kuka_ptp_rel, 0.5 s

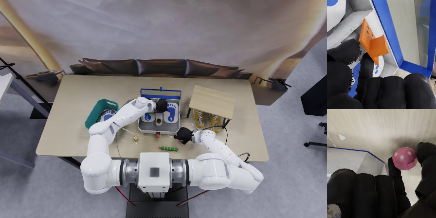R joints -94 -37 57 -99 -86 -30 -13, 316 -164 16, -13 16 -98, -77 -64 0, 29, tips -44 -126 197, -23 -159 195, -42 -128 96, -29 -131 86, -8 -124 84. L joints 37 -73 -14 -58 117 -23 23, 561 -26 73, 43 14 -89, 23 -97 -4, 12, tips -7 145 195, -7 158 181, -28 134 93, -16 135 89, 2 128 78. Camera -147 -24 1279, 49 -2 -87, -2 -100 1

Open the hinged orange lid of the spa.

R: GRIP(0.0)
L: PTP_REL {A1 -1.26, A2 -0.98, A3 0.38, A4 2.02, A5 2.92, A6 4.83, A7 0.15}
L: GRIP(11.0)
